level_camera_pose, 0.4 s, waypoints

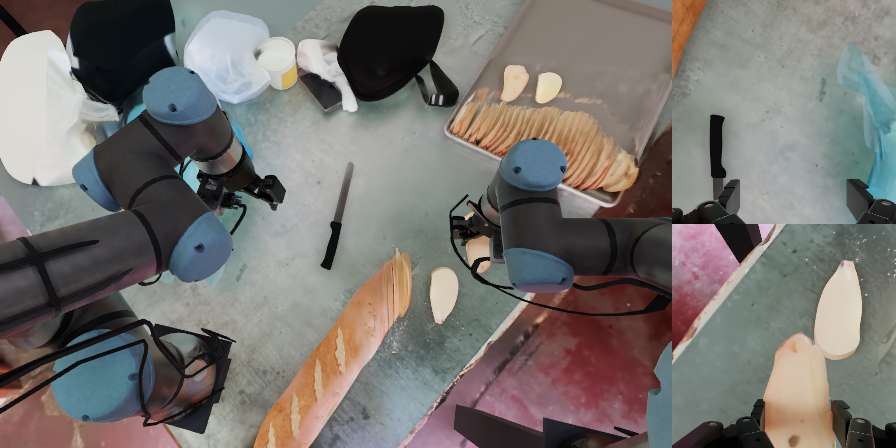R 210 771 257, 0 100 0, -99 0 10, 57. L -235 659 316, -1 100 0, -98 -1 22, 87. Camera 871, -10 92 37, 99 11 0
R553693314500600500401500510057 L441665329499600500402499522087

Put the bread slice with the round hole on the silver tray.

R585689354500600500402500518057
